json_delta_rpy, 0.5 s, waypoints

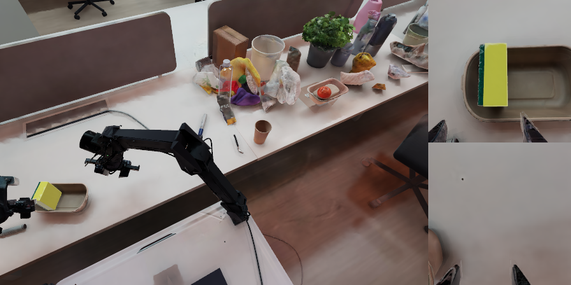R 314 49 96, 15 27 -95, -46 -84 -30, 39. L 316 317 144, 58 -26 -77, -43 -90 -2, 56. Camera -202 -86 862, 51 -28 -82, -46 -89 1

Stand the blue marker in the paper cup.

{"right": {"position": {"x": 29.4, "y": -78.3, "z": 11.5}, "rotation": {"roll": 0.3, "pitch": -1.7, "yaw": -0.7}, "grip": 0.46}, "left": {"position": {"x": -23.2, "y": 1.3, "z": 32.3}, "rotation": {"roll": 0.4, "pitch": 2.4, "yaw": -0.6}, "grip": 0.64}}
